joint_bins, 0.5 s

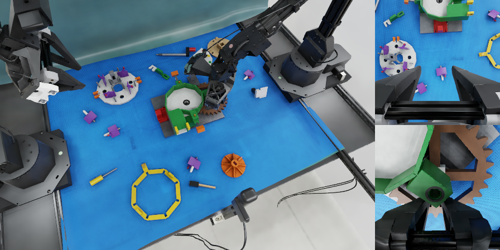R joints -1 11 32 1 45 49, 4 -134 32, 0 -1 -100, 64 -77 1, 12. L joints 7 -45 35 -2 64 12, 25 226 299, 6 -57 -82, -99 4 -10, 42. Camera -331 135 646, 42 -20 -89, -39 -92 2

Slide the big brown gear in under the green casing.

128 128 128 127 128 127 89 128 128 128 128 128 128 168
